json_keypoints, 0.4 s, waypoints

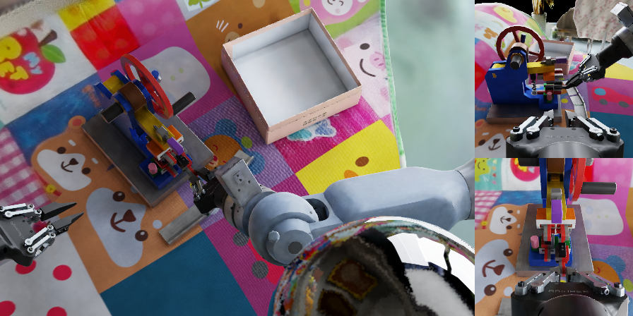R 438 -1 68, 68 21 -70, 30 -95 0, 10. L 415 197 170, 24 -82 -53, -96 -28 0, 19. Camera 33 93 1113, 35 -15 -92, -40 -92 0
{"right": {"points": [356.0, -26.4, 152.3, 433.1, 13.6, 68.1, 442.2, -15.0, 68.3]}, "left": {"points": [386.8, 295.0, 233.4, 396.4, 191.7, 170.1, 433.7, 202.5, 170.1]}}

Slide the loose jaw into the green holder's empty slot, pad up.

{"right": {"points": [363.4, -24.5, 151.5, 441.9, 10.6, 67.2, 448.0, -8.4, 67.3]}, "left": {"points": [386.8, 294.8, 233.6, 396.2, 191.4, 170.2, 433.8, 202.2, 170.3]}}
